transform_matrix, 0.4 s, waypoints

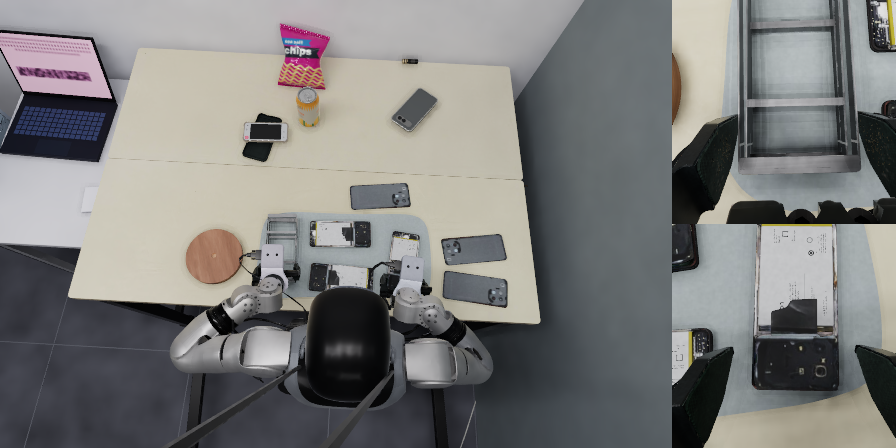R 199 -134 46, 59 -3 -81, -7 -100 -1, 80. L 207 172 48, 59 4 -81, 7 -100 0, 75. Camera -22 26 1009, 34 1 -94, 7 -100 1
right matrix: 0.804 -0.066 0.591 0.199 -0.059 -0.998 -0.030 -0.134 0.592 -0.011 -0.806 0.046; gripper: 0.080
left matrix: 0.804 0.069 0.590 0.207 0.055 -0.998 0.042 0.172 0.592 -0.001 -0.806 0.048; gripper: 0.075

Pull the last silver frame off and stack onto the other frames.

right matrix: 0.814 -0.080 0.575 0.193 -0.069 -0.997 -0.041 -0.133 0.577 -0.006 -0.817 0.042; gripper: 0.082
left matrix: 0.816 0.062 0.575 0.203 0.049 -0.998 0.038 0.171 0.576 -0.003 -0.817 0.041; gripper: 0.063
